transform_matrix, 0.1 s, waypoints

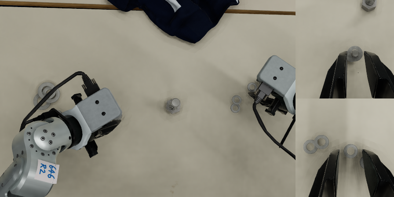R 343 -210 19, 34 47 -82, 80 -60 -1, 26. L 292 76 62, 27 -55 -79, -89 -46 2, 18. Camera 241 10 683, 13 0 -99, -3 -100 0
right matrix: 0.495 0.801 0.337 0.343 0.650 -0.599 0.468 -0.210 0.577 -0.012 -0.817 0.019; gripper: 0.026
left matrix: 0.380 -0.885 0.268 0.292 -0.693 -0.464 -0.551 0.076 0.612 0.024 -0.791 0.062; gripper: 0.018

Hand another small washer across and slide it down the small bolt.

right matrix: 0.491 0.801 0.343 0.343 0.647 -0.599 0.472 -0.209 0.583 -0.009 -0.812 0.019; gripper: 0.025
left matrix: 0.380 -0.882 0.279 0.294 -0.695 -0.471 -0.544 0.077 0.611 0.013 -0.792 0.064; gripper: 0.000
